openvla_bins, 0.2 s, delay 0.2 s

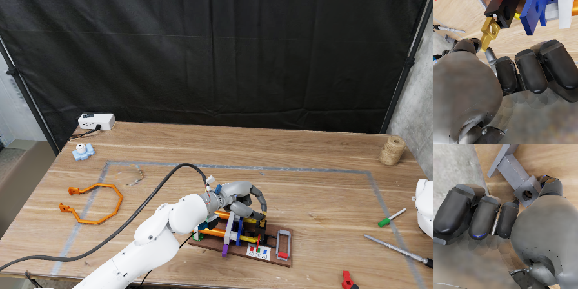R 693 267 949, 25 93 25, -85 34 -41, 50, tips -77 -134 231, -74 -194 232, -31 -138 134, -12 -143 127, 7 -146 125. L 133 192 823, 65 69 31, 16 -53 83, 10, tips -47 161 216, -49 180 218, -18 147 127, 0 152 117, 17 159 112. Camera 836, 1 -75 -66

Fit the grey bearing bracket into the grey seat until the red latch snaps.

128 129 128 128 128 128 55 131 123 127 130 134 127 128 128 128 128 128 128 128 128 128 128 128 128 128 128 128 0 128 128 128 128 128 128 128 128 128 128 128 128 128 128 128
